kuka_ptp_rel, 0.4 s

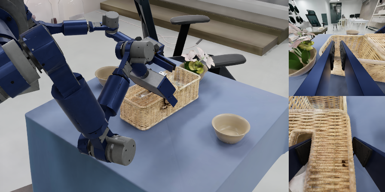R joints -68 98 57 -96 -6 82 19, 514 -56 71, 59 17 -79, 26 -96 0, 71. L joints -121 -92 104 -56 -81 53 84, 624 75 103, 40 -89 -23, -91 -41 -1, 10. Camera -56 -904 715, 42 74 -53, 87 -50 0

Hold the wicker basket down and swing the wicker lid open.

R: PTP_REL {A1 1.59, A2 1.34, A3 -0.78, A4 1.39, A5 -2.10, A6 1.68, A7 -0.36}
L: PTP_REL {A1 0.10, A2 0.00, A3 0.00, A4 -0.20, A5 0.10, A6 -0.01, A7 -0.13}
L: GRIP(9.4)
